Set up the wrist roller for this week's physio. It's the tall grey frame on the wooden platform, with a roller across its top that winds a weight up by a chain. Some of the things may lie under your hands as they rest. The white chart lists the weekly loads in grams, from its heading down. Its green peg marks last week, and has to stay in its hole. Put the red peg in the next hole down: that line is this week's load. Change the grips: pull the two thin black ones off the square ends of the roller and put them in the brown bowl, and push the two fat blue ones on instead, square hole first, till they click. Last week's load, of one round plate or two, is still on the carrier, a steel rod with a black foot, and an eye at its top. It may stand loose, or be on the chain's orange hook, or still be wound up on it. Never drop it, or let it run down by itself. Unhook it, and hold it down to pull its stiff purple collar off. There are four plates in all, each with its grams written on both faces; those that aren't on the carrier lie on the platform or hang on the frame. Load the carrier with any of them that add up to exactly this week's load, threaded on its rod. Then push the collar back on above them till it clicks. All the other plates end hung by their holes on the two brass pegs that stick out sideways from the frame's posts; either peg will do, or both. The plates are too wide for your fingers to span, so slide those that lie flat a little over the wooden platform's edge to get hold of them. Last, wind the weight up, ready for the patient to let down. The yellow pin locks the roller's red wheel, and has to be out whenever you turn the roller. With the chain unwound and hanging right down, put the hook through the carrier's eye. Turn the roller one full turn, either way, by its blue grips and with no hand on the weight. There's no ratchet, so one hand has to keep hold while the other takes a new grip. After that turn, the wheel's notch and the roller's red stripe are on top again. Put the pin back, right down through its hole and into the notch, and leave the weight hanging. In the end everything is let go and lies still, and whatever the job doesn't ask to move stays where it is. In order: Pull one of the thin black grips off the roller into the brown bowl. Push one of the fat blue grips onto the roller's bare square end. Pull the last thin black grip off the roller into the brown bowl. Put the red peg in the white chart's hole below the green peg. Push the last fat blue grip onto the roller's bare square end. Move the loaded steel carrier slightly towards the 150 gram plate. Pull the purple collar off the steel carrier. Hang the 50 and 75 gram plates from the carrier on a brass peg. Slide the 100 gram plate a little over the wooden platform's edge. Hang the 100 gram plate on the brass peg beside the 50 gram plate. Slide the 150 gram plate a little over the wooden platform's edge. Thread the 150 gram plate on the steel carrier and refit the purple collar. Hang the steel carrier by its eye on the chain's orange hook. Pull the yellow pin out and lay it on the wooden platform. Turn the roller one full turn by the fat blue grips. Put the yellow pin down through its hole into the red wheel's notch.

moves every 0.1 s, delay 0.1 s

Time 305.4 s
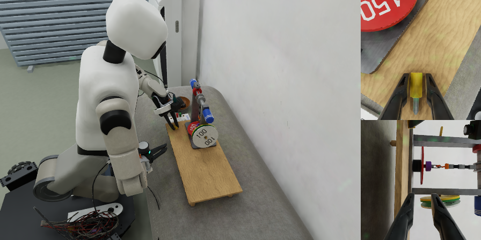C541 R485679418574498568499400498016e462648357 L495685449542578455427500432027e445636493

hold
hold
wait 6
L497494504e496496505
L490483510e490489514
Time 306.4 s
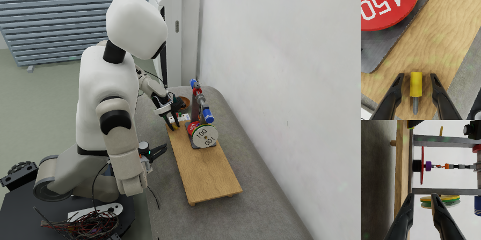C541 R485679418574498568499400498016e462648357 L494683449543578454427500432028e444635494

L489481512e489486516
L494491507e494493508
L499498503
hold
